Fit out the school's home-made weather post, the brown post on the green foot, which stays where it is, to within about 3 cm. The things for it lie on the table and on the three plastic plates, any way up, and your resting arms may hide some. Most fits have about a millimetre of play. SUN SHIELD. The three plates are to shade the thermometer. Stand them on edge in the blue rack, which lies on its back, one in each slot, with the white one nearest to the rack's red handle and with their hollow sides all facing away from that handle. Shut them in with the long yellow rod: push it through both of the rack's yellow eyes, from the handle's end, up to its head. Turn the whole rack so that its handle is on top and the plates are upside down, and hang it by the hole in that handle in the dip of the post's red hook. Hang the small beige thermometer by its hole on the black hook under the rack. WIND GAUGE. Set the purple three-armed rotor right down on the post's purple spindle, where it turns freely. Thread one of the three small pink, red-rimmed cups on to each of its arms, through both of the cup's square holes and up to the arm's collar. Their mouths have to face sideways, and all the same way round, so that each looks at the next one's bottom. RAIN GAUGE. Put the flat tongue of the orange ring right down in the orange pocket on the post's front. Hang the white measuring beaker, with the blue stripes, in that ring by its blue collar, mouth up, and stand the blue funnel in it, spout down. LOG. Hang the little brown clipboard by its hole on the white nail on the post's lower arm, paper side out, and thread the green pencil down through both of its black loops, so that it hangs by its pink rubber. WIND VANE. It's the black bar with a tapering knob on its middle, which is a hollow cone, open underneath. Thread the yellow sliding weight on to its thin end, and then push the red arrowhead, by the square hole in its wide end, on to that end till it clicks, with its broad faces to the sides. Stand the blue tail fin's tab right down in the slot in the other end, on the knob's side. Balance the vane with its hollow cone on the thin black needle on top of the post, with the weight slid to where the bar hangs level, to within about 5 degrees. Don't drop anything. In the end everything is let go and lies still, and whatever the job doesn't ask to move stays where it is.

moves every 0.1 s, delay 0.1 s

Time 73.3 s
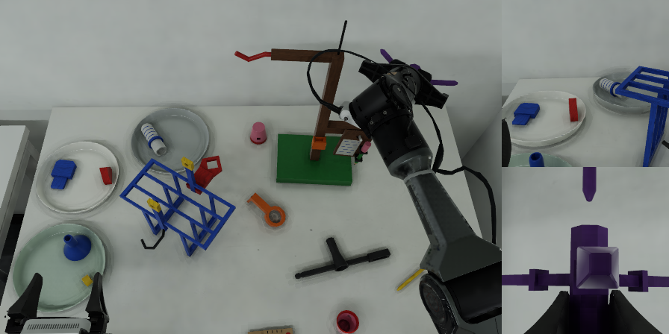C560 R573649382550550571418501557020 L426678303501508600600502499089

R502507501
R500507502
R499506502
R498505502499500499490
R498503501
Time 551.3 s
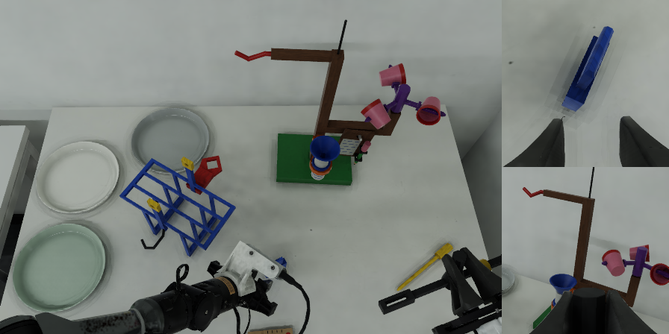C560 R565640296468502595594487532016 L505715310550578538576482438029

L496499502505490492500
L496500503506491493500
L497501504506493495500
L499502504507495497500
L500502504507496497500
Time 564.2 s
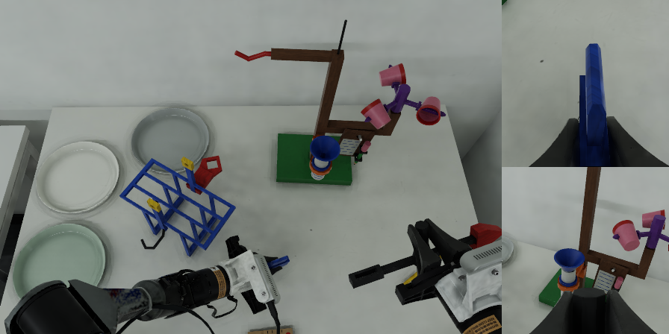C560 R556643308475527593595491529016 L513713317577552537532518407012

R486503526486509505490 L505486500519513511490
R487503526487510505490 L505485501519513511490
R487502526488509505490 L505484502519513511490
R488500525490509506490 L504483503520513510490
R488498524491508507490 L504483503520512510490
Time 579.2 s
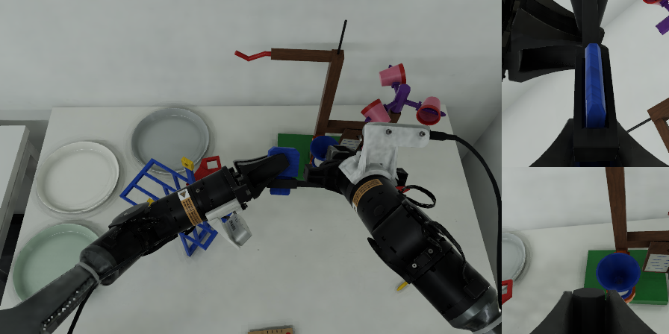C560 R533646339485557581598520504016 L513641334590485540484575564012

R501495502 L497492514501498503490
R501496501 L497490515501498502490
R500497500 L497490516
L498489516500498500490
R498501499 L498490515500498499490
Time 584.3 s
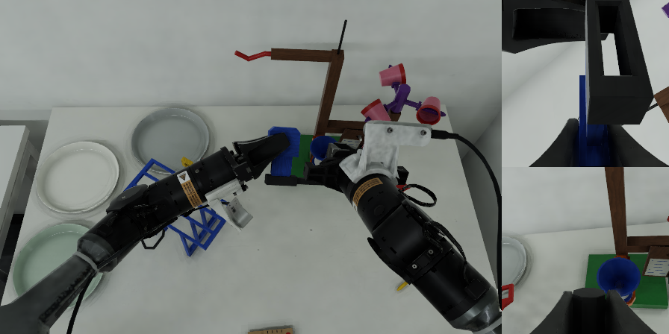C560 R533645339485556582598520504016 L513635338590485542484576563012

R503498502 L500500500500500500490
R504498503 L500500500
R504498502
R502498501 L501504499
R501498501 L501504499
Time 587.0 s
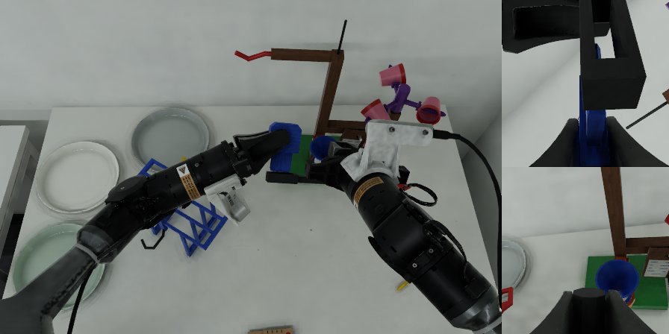C560 R533645340486555582598521503016 L514634339591485538483571568012

L507498499499501498490
L507500501
L506502503
L504502503
L502502501
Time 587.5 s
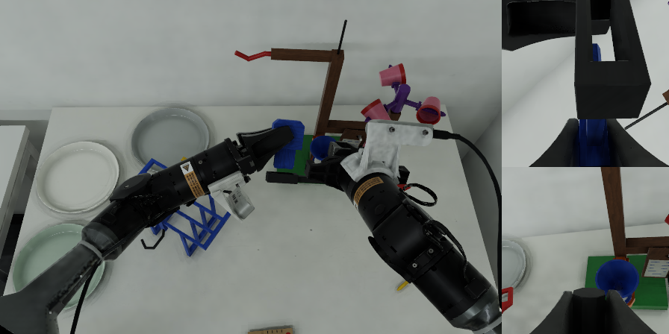C560 R533645340486555582598521503016 L515634341591484538484573567012

hold
L501499498
L501499498
L501498498
L501498498
L501498498
L501499498
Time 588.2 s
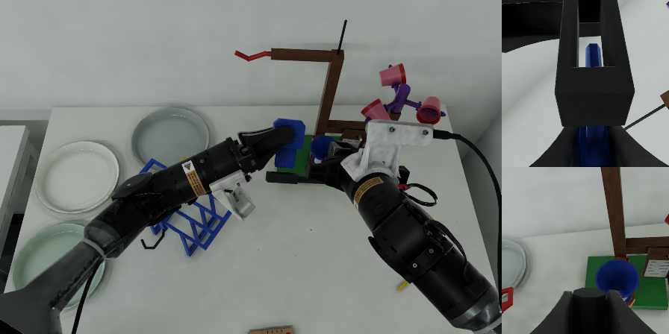C560 R533645340486555582598521503016 L515634341591484538485573567012

hold
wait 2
L499501497
L498501494
L497501492
L497501492
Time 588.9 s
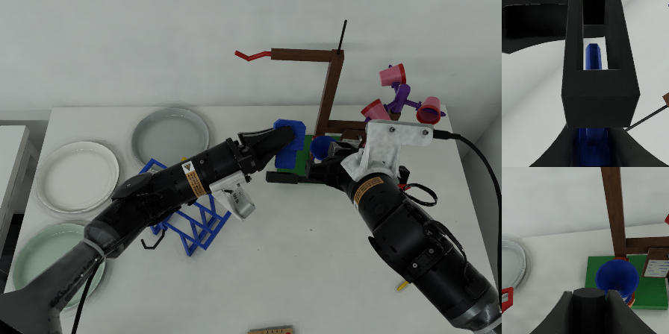C560 R533645340486555582598521503016 L515635341591484538485573567012

L497501492
L498501492
L498502492
L498503492
L498504491
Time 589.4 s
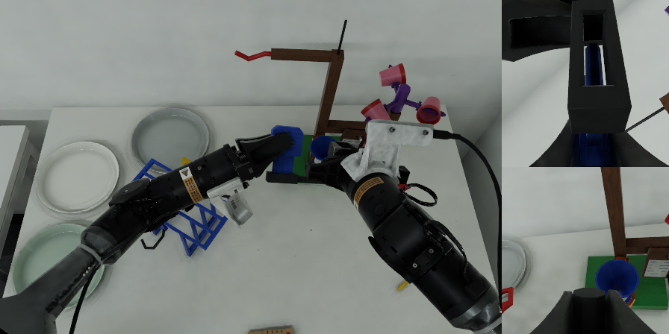C560 R533645340486555582598521503016 L515636339591485538484572567012

L499504490500500500490
L499505489
L499504490
R502499501 L499504491
L499504490
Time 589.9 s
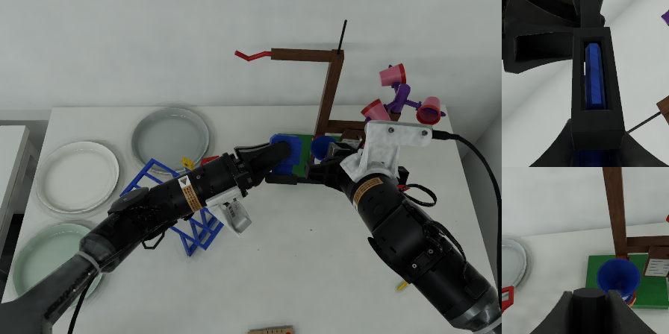C560 R533645340486555582598521503016 L514638336591485538484572567012

L499503491
L499504491
L499505491
L499504492
L500503495
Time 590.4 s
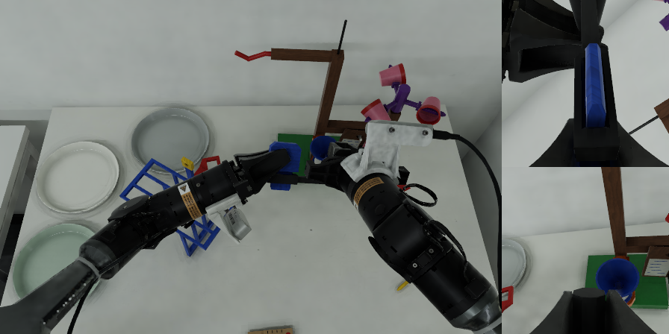C560 R533645340486555582598521503016 L514640335591485538484572567012

L501503497
L501503497
L501503497
L501503497
L501503497
L501503497
L501503497
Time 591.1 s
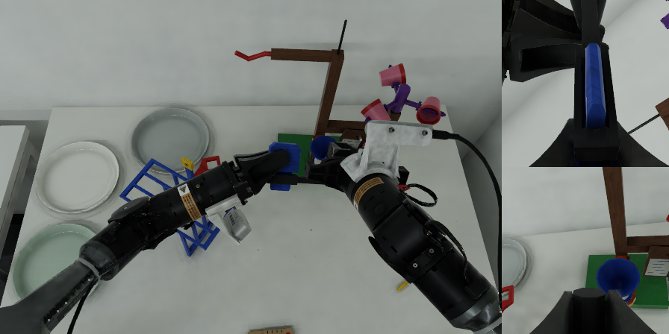C560 R533645340486555582598521503016 L514640334591484538484572568012

L500500500500500500490
hold
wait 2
L500500500500500500518
L500500500500500500518
L500500500500500500514
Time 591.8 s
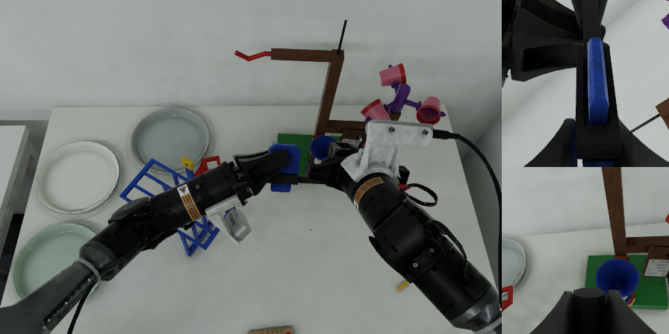C560 R534645340486555582598521502016 L514640334591484538484572568021

R496500498
R495500498
R495500498
R496501498
R498501498 L492502498
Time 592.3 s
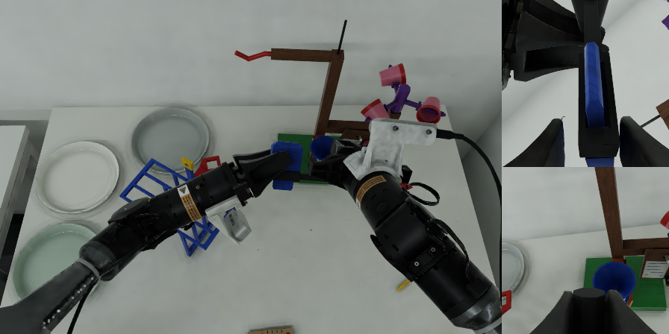C560 R534645340487555583598521502016 L514640334591484538485572568029

L485503495500499501500
L481503493
L481500493
L486499495
L488500495
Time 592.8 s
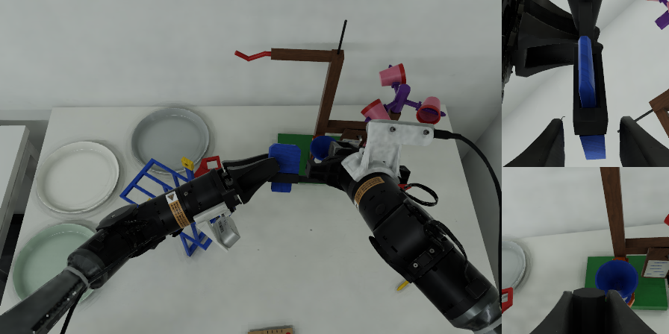C560 R533645340486555582598521503016 L509641332591485539484572567029

L490501496
L489502496
L490502497
L490502497
L492502498
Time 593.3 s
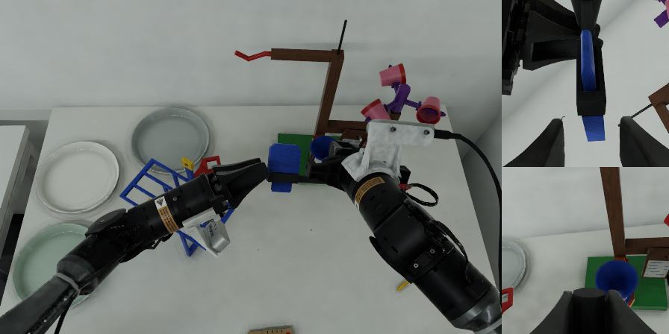C560 R534645340486555582598521503016 L505641330591484538484572568029

L494501499
L496501500
L497501501
L497501501
L498501501
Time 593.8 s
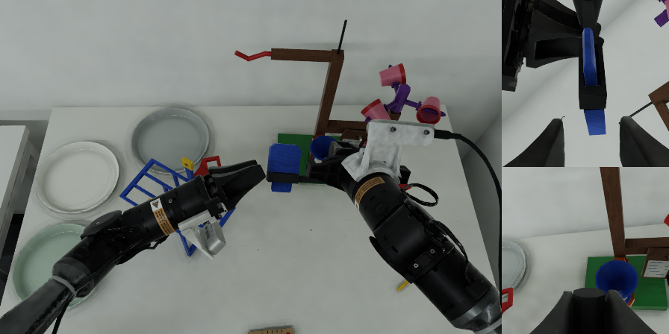C560 R534645340486555582598521503016 L504641330591484538484572568029

L498501501
hold
hold
hold
hold
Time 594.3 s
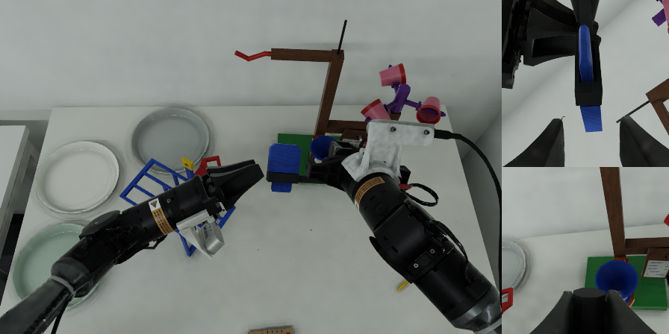C560 R534645340486555582598521503016 L504642330591484538484572568029

R497494505502497500490 L493503500494497499500
R495487509505494500490 L486506501488493498500
R494480513507492500490 L480509501483490496500
R494476515509491501490 L476511502480488495500
R493473518510491501490 L473512501479487494505
R493473520511491501490 L473513500479487493505
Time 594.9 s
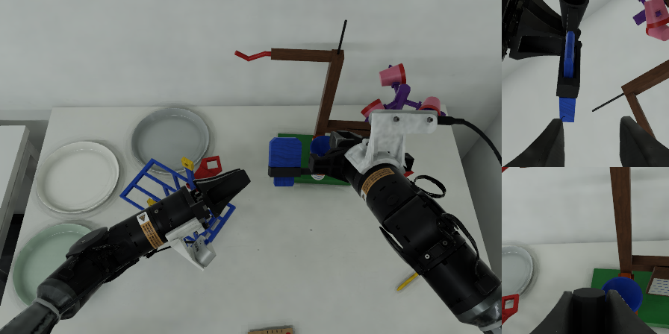C560 R533640343481551584598519511016 L497644328587489549481583553030

R492471521512491502490 L475514498479488493510
R492470521513491502490 L477515497479489492508
R492469521514492503490 L477515496479489491510
R493467521515492504490 L476516497479488491507
R494465521516493505490 L476516497479489490510
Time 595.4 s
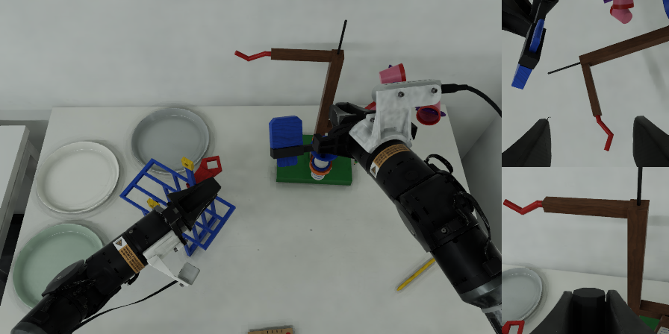C560 R532632350472540587596514524016 L486648326576495565484595526045

R494464520516494506490 L477517497480489490508
R495463520517495506490 L477517497481489489510
R495462520517496507490 L477518497481489489507
R497461519518498508490 L477518496481489488510
R499459518518499508490 L478518496482490488507
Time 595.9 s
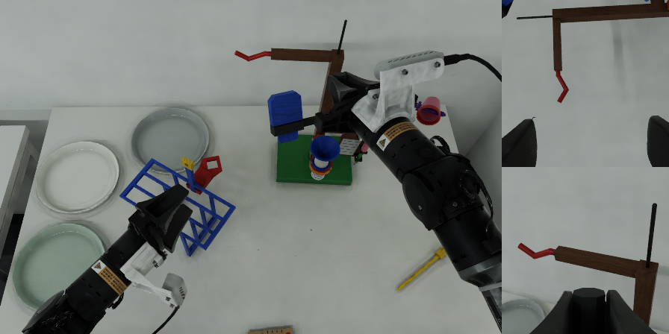C560 R531624357465526590594510534016 L475652323564502577498600500061

R501459518518500509490 L476518497483489488510
R502458518518501509490 L475518499483488488507
R504459517518503509490 L475518499483488487510
R506459517518504509490 L477518498484489487507
R504460515518505509490 L478518497485490486509
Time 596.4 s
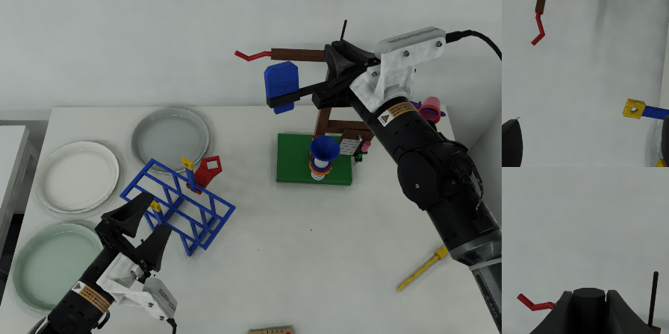C560 R530615365463509592593505537016 L464657321551508586520596479077

R502460512518505509490 L479517496485490487506
R503460512517506510490 L480517496485490486507
R505460511517507509490 L480517496486490486505
R508462511516509509490 L480517497486490486500
R512465511514511508490 L481517497487490487500
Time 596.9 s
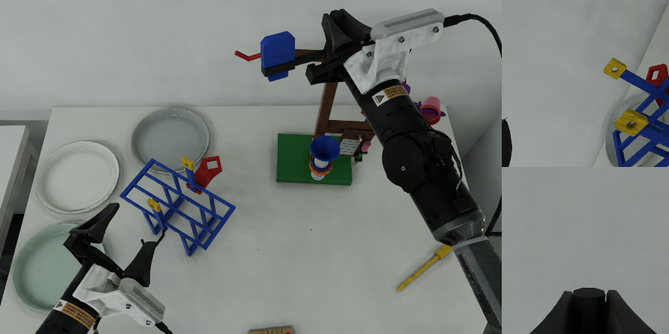C560 R529607371467492594594501534016 L454661318539514591546583468088

R514467511513513508490 L481517496487490487500
R515470511512513507490 L481516496488490487500
R515476511510514505490 L481516496488490487500
R515481510508514504490 L482516496488490487500
R515485510506514502490 L482516496489490487500
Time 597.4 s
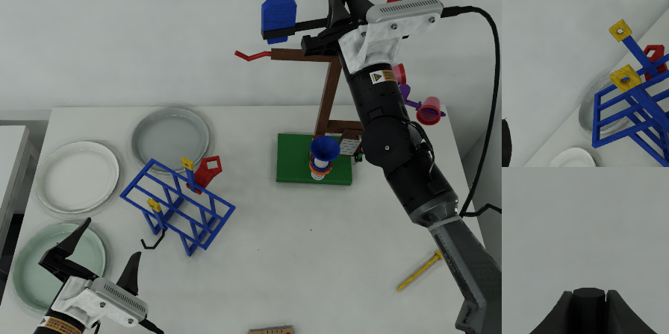C560 R531600378481478596598499519016 L445666314528520594570563466088

R514486509505513502490 L482516496489489487500
R513488507504512502490 L482516496489489487500
R511490505503511502490 L481516495489489487500
R510491502502510502490 L481515495490488487500
R508491501501508502490 L481515495491488488500
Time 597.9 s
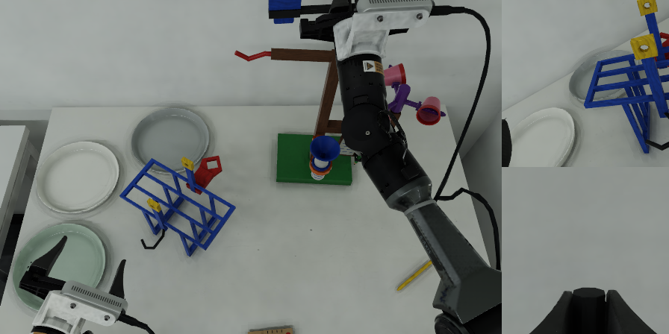C560 R535601384497475597600497502016 L437670310518526595589538473088

R509492500501507502490 L481515495491488488500
R509491498501505502490 L482515495492488490500
R507490496502503501490 L486512497493491494500
R503491495 L488511499494493496500
R501492494 L489509500494494497500
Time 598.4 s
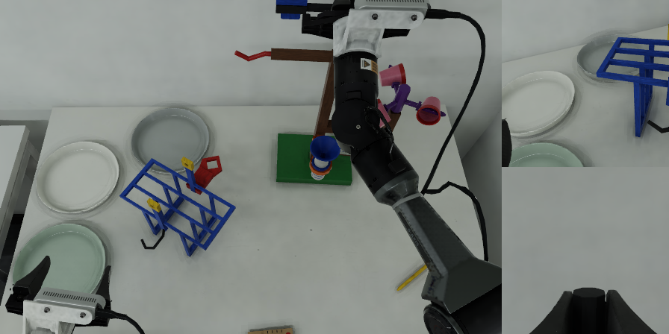C560 R538603387508477597600498492016 L431674306508531595598516487088

R500494494502499500490 L490509500495494498500
R498496495 L490509500495494498500
R498494494 L489507500496494500500
R497493494502497501490 L488506501496494500500
R497492493503496502490 L489505502497495501500
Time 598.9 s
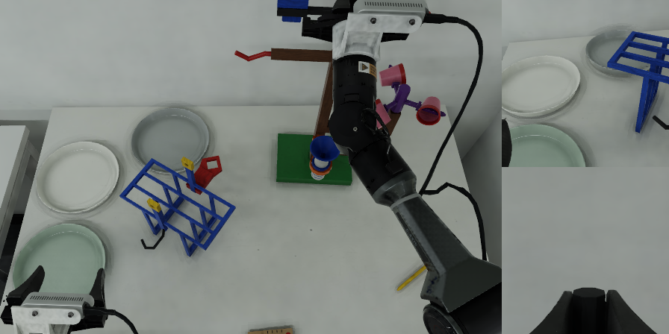C560 R538605387509477597600498490016 L428675304503533595600505495088

R498490493503497501490 L492504503497497503500
R498488493503497500490 L493504504497499505500
R499487493503498500490 L494504504496499507500
R499487493503498500490 L495504504496500507500
R499487493503498500490 L496504504496501508500
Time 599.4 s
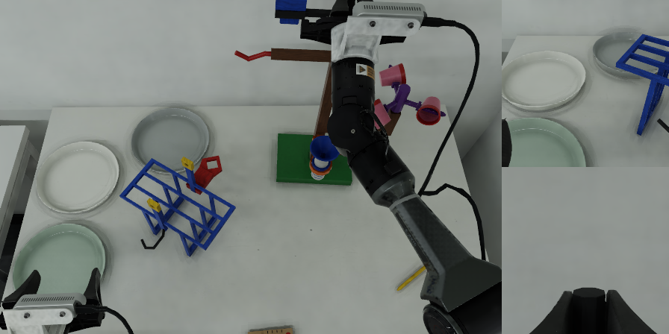C560 R538606387508477597600499492016 L426676304500533594600500500088

R500488493 L496503505497501508500
R500490494 L497502505497501506500
R500493496 L498500503498500504500
R500497498 L499498502
L500497501
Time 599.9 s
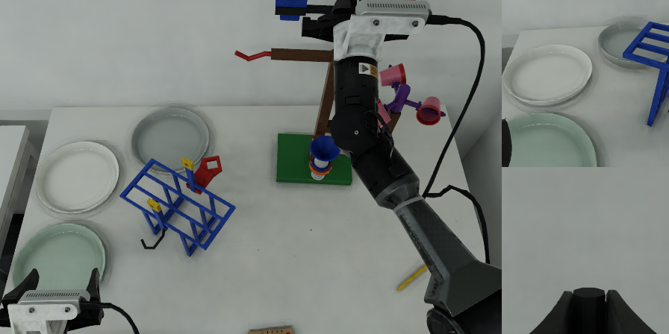C560 R538603385506475597600499493016 L425677304498536593600506500088

hold
hold
hold
hold
hold
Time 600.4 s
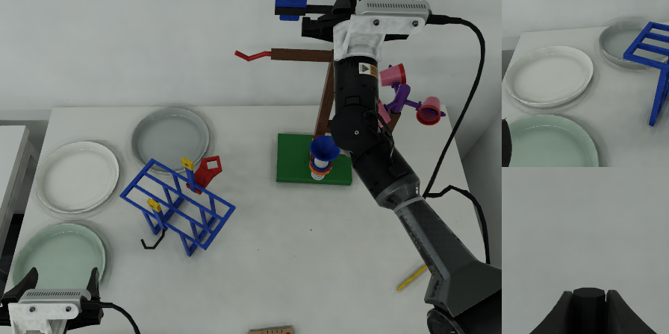C560 R537603385506475597600499493016 L425677305498536593600507499088

hold
hold
hold
hold
hold
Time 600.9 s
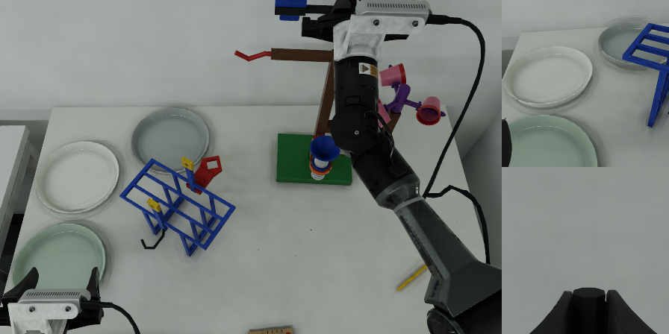C560 R537603385506475597600499493016 L425677305498536593600507499088

hold
hold
hold
hold
R500502500
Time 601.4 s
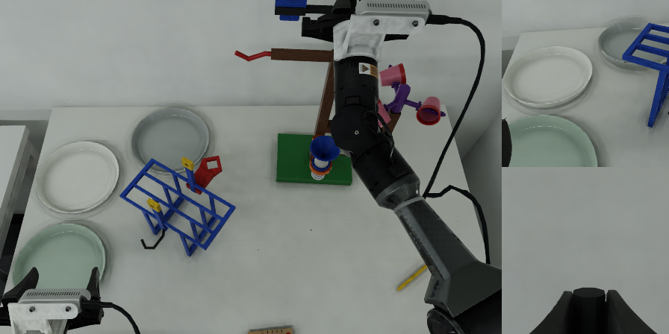C560 R537603385506475597600499493016 L425676305498536593600507499088

R500504501
R500506501
R500506500
R501506500
R502505500
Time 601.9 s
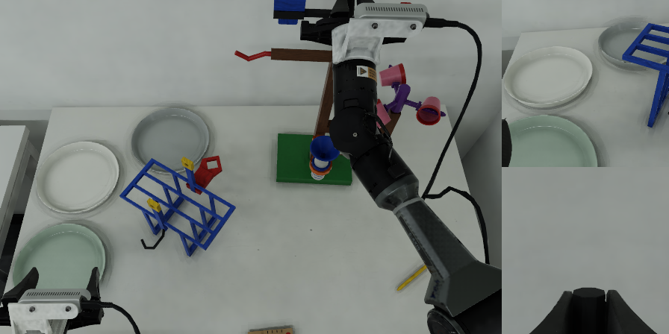C560 R537605386505476597600500494016 L425676305498536593600507499088

R502505500
R503505499503502500490
R504504499503503500490
R504504500503503500490
R503504500502503500490
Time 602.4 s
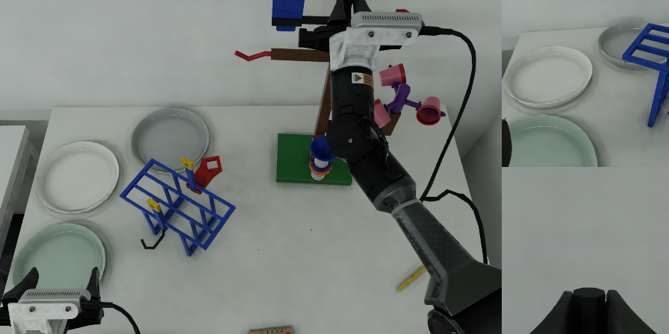C560 R537608386505476597600500495016 L425676305498536593600507499088

R503506501
R502507502
R501506502
R502507502
R501510502
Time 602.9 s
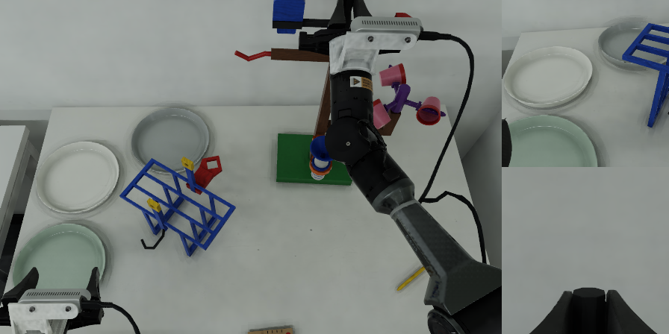C560 R537610386505475597600500495016 L425676305498536593600507499088

R501512502
R501512502
R501511503501502499490
R501511503
R501510503
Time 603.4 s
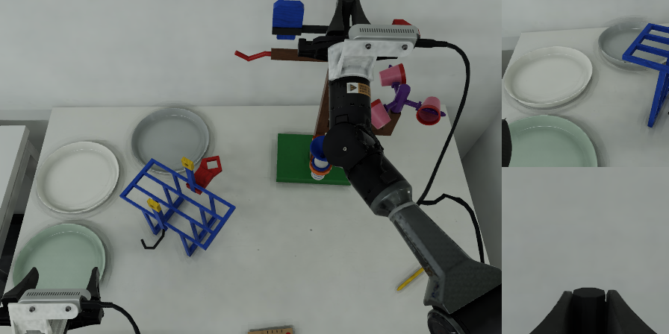C560 R537613386505475597600500495016 L425676305498536593600507499088

R501513503
R501514503
R500513503
R500508501
R500500500500500500490
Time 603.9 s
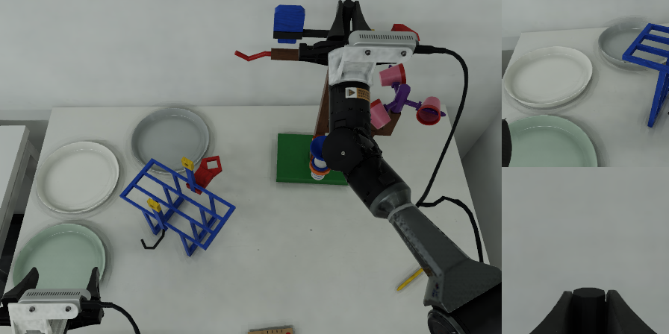C560 R537615386506474597600500494016 L425676305498536593600507499088

hold
hold
hold
hold
R500501500500500500525
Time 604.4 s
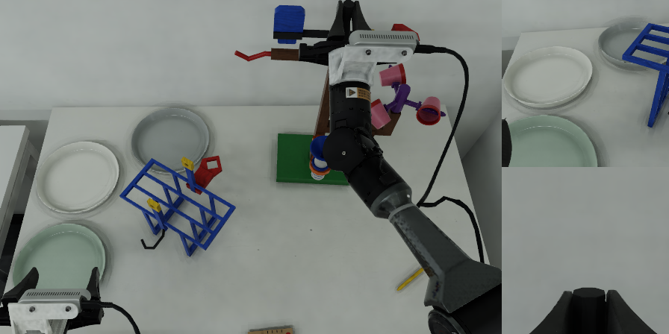C560 R537615386505475597600500495016 L425676305498536593600507499088

R499502500500500500525
R500502500500500500518
hold
hold
hold
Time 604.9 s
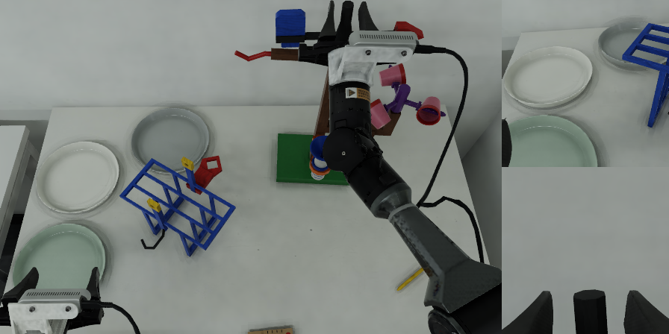C560 R537615386505475597600500495039 L425676305498536593600507499088

hold
hold
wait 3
R500502488
R500504476
R501505474501501504500
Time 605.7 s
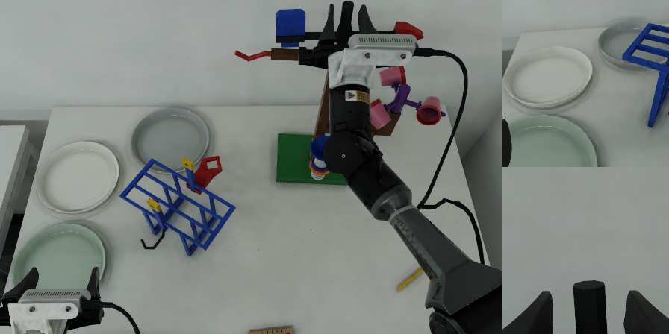C560 R537617384505476597600499495039 L425676305498536593600507499088

R501503476502500508500
R502503484502499515500
R504504489501498520500
R504504492501498523500
R504505493501498524500
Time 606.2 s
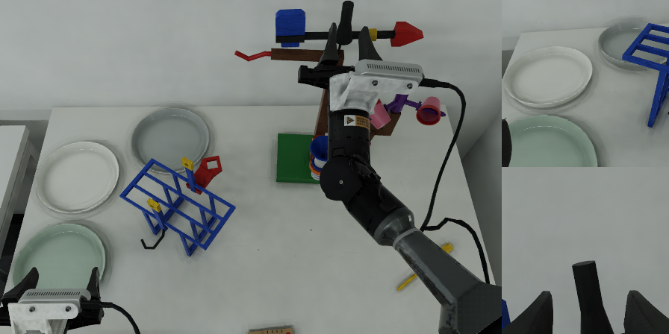C560 R537618376507474596599515496039 L425676305498536593600507499088

R504506493501498525500
R505506494501497525500
R505507494501497525500
R505507495501498524500
R504508496501498523500
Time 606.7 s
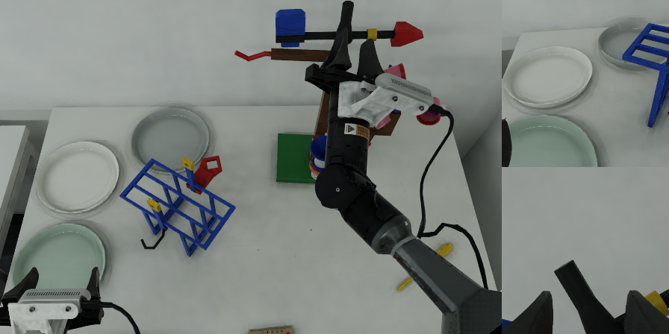C560 R539619372514475596588548500039 L425676305498536593600507499088

R504508497501498523500
R504507498501498524505
R504504498501497524505
R504504499501497524500
R503503500502497523500
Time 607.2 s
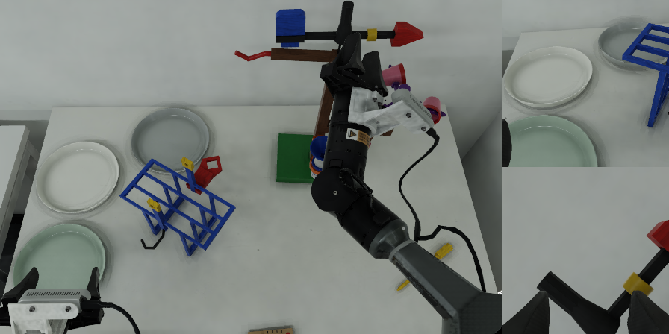C560 R542620370522478595566576502043 L425676305498536593600507499088

R505507505501498522500
R505511509499498520500
R503511510499498514500
R501513512498498513500
R498515514497497512500
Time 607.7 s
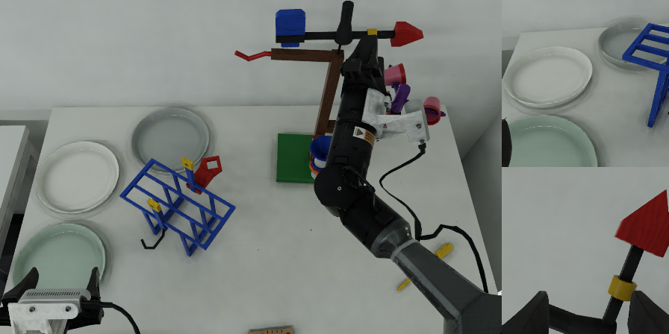C560 R546622370528483594539592505043 L425676305498536593600507499088

R497516515497496512500
R496515515497496511500
R495513515497495510500
R495511516497495510500
R494510514497495507500
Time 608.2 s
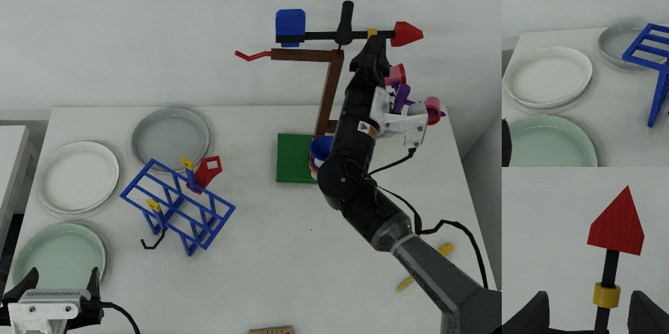C560 R549624372531489594520598505043 L425676305498536593600507499088

R493510513498495506500
R492510511498495506500
R491509511498495504500
R490508510498495501500
R490507509498495498500
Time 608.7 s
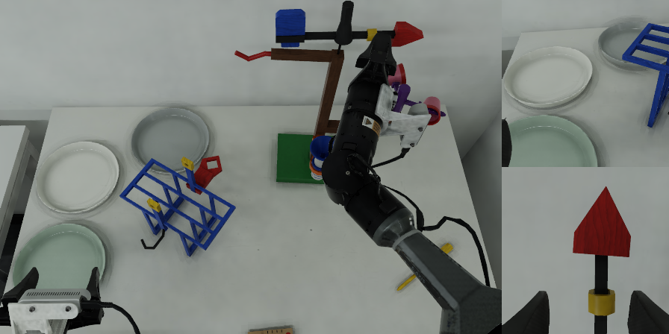C560 R550625374532492594507600506043 L425676305498536593600507499088

R490507509498495497500
R490507509498496496500
R490507509498496496500
R491506507498496496500
R494502504499497497500
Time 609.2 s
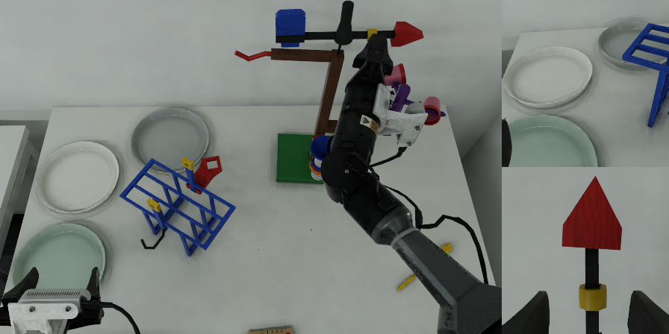C560 R549627375530494595506600504043 L425676305498536593600507499088

R497499502
hold
hold
hold
hold
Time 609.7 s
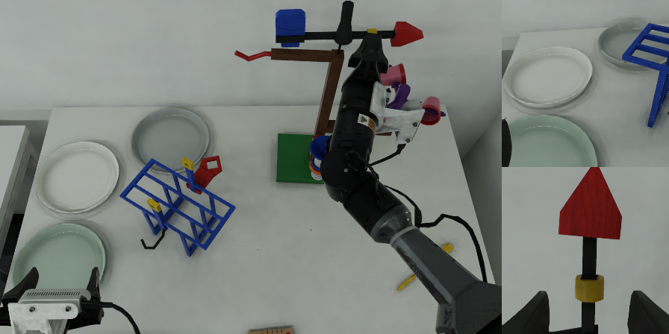C560 R547627376527494596509600504043 L425676305498536593600507499088

R503499505498503500500
R506499510497506501500
R506500513496505501500
R506503512497504502500
R504503510498502502500
R502502506
